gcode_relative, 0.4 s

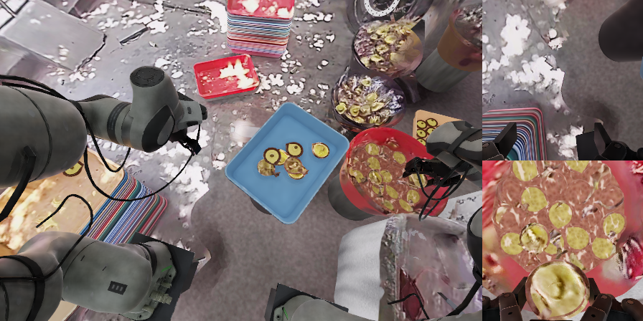R 549 -530 540, -3 3 -100, -18 -98 -2, 70. L 389 278 599, 2 1 -100, -26 -96 -1, 88. Camera 118 -19 1309, 37 12 -92, 31 -95 0

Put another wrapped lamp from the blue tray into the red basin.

T1 G91 G1 X0.1 Y-19.3 Z-103.6 A0.1 B0.2 C0.3 S30.4
T2 G91 G1 X43.7 Y-100.1 Z-6.5
